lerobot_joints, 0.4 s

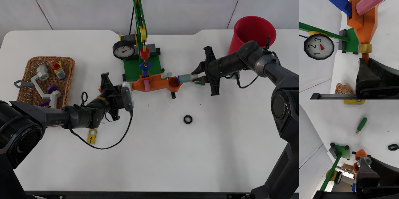R joints 0 116 -76 43 49 51, 422 -185 124, 20 55 -81, -95 -10 -30, 19. L joints -33 113 -43 -20 -28 77, 388 90 99, 72 -29 -63, -68 -17 -71, 16. Camera -8 -24 853, 43 1 -90, -1 -100 -2
{"right_j1.pos": 0.5, "right_j2.pos": 115.8, "right_j3.pos": -76.0, "right_j4.pos": 43.4, "right_j5.pos": 49.1, "right_j6.pos": 51.0, "right_grip.pos": 20, "left_j1.pos": -33.3, "left_j2.pos": 112.8, "left_j3.pos": -43.2, "left_j4.pos": -19.6, "left_j5.pos": -27.6, "left_j6.pos": 77.3, "left_grip.pos": 16}

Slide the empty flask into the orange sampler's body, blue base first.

{"right_j1.pos": 1.5, "right_j2.pos": 119.5, "right_j3.pos": -78.8, "right_j4.pos": 49.0, "right_j5.pos": 52.6, "right_j6.pos": 56.3, "right_grip.pos": 0, "left_j1.pos": -33.3, "left_j2.pos": 112.8, "left_j3.pos": -43.2, "left_j4.pos": -19.6, "left_j5.pos": -27.6, "left_j6.pos": 77.3, "left_grip.pos": 0}
